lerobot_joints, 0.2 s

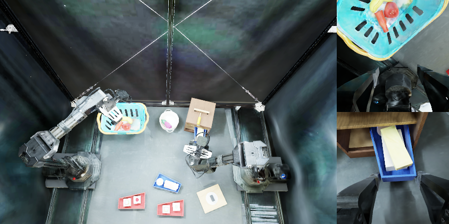R joints -1 18 35 -57 69 144, 169 -184 45, 78 -21 -59, -27 -96 -2, 52. L joints 47 -11 9 0 94 -3, 210 284 254, -2 2 -100, -66 -75 0, 62. Camera -222 7 1252, 43 -1 -90, 1 -100 2
{"right_j1.pos": -1.1, "right_j2.pos": 18.1, "right_j3.pos": 35.3, "right_j4.pos": -56.5, "right_j5.pos": 69.1, "right_j6.pos": 144.1, "right_grip.pos": 84, "left_j1.pos": 47.4, "left_j2.pos": -11.4, "left_j3.pos": 8.7, "left_j4.pos": 0.4, "left_j5.pos": 93.9, "left_j6.pos": -2.6, "left_grip.pos": 100}

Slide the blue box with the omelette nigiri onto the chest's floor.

{"right_j1.pos": -2.7, "right_j2.pos": 17.9, "right_j3.pos": 35.8, "right_j4.pos": -57.7, "right_j5.pos": 68.1, "right_j6.pos": 142.9, "right_grip.pos": 19, "left_j1.pos": 47.4, "left_j2.pos": -11.4, "left_j3.pos": 8.7, "left_j4.pos": 0.4, "left_j5.pos": 93.9, "left_j6.pos": -2.6, "left_grip.pos": 100}
